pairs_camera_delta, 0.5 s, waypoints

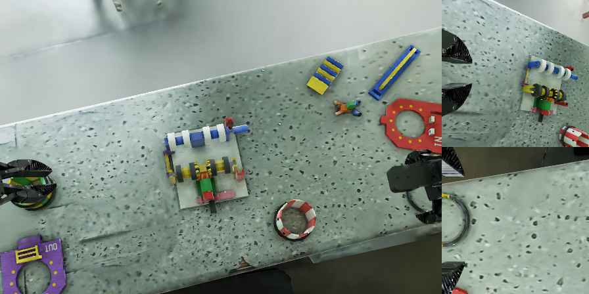R 452 108 969, -1 31 95, -11 -94 31, 105. L -352 67 827, 52 4 85, 41 86 -29, 26. Camera 1018, 0 -31 -95

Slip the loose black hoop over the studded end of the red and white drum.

R: position x=+60 y=-1 z=+15 rotation rx=+0.0 ry=-2.9 rz=-9.3 grip=-1 | L: position x=+0 y=+0 z=+0 grip=+1
